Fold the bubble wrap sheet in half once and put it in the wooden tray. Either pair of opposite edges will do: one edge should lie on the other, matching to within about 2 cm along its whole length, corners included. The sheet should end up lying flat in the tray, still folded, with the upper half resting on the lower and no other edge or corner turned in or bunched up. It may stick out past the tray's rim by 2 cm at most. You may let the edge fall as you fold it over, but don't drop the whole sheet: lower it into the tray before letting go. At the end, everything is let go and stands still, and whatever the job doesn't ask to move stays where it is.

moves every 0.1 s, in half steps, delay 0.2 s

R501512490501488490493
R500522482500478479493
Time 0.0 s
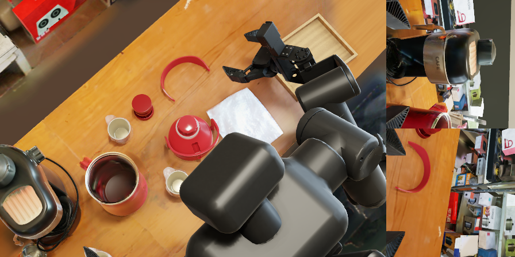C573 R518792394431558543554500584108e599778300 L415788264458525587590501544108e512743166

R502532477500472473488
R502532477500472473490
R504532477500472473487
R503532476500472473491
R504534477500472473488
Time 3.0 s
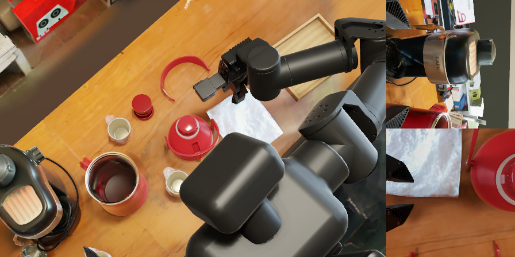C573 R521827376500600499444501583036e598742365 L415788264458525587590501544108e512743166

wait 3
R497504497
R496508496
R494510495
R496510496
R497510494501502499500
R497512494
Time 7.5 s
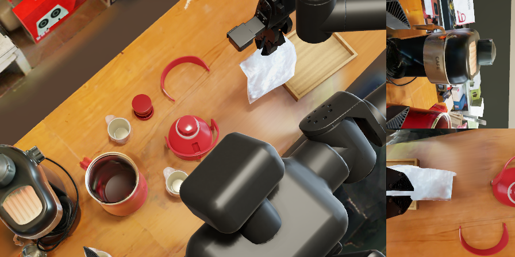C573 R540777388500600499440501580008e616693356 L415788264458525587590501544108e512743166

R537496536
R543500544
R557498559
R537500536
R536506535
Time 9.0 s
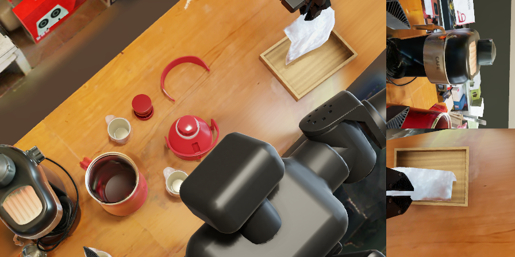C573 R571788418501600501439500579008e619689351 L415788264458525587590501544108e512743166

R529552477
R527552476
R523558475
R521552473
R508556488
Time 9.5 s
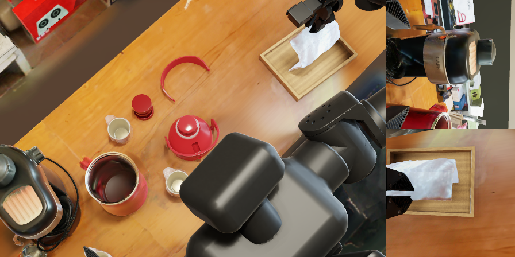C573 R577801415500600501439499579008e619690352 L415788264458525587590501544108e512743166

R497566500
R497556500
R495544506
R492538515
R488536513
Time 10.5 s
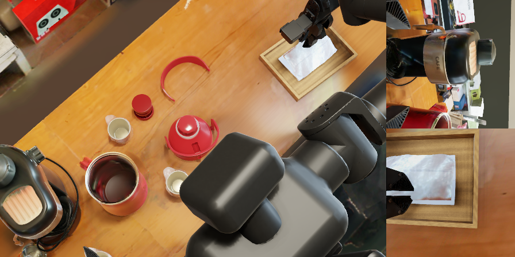C573 R577822415501600500439501579008e616702358 L415788264458525587590501544108e512743166

R495510506
R496510507
R496510507
R497508503
R499504501
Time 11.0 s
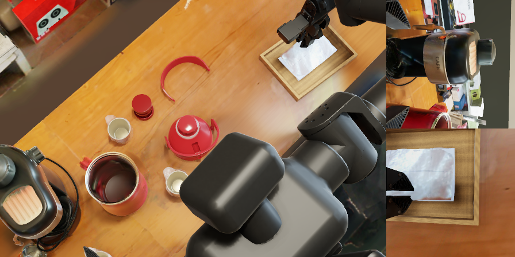C573 R576825417501600500439500579008e615706360 L415788264458525587590501544108e512743166

hold
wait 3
R499496501500500500516
R499494501500500500516
R500470500500500500530
R500446500500500500522
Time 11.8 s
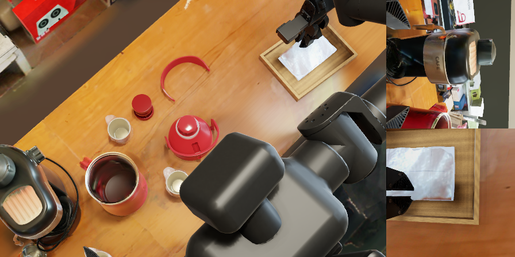C573 R575825417501600500439500579013e615706360 L415788264458525587590501544108e512743166

R504420498501500501530
R505410494501500501521
R515398486500500500530
R515392481501500501521
R512430489503500500514
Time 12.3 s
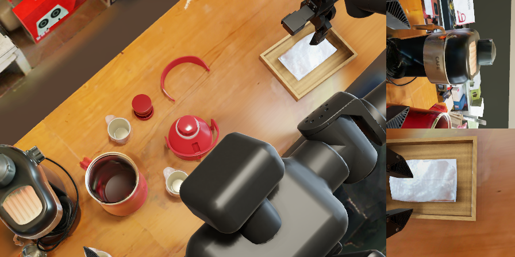C573 R576810415501600499439501579054e617696356 L415788264458525587590501544108e512743166

R504474498501500499505
R498498496
hold
hold
hold
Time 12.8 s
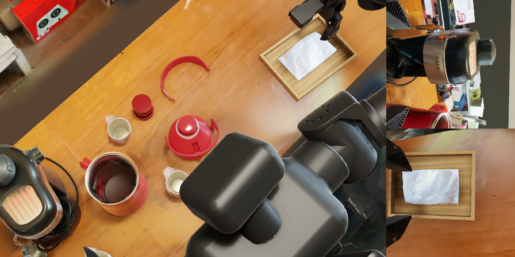C573 R578799414501600500439500579070e618687351 L415788264458525587590501544108e512743166

hold
hold
hold
hold
hold
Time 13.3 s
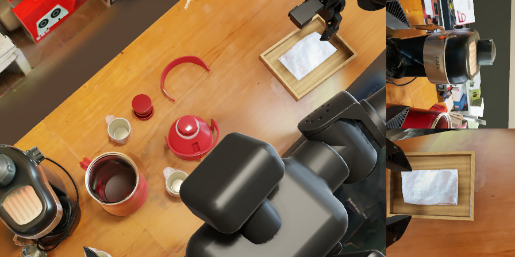C573 R578799414501600500439500579070e618687351 L415788264458525587590501544108e512743166

hold
hold
hold
hold
hold
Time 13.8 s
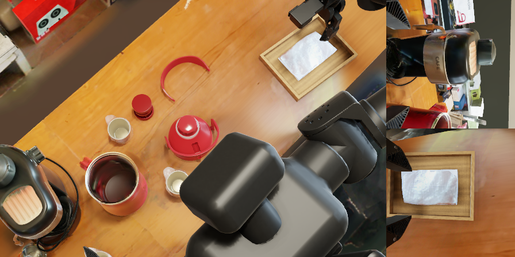C573 R578799414501600500439500579070e618687351 L415788264458525587590501544108e512743166

done
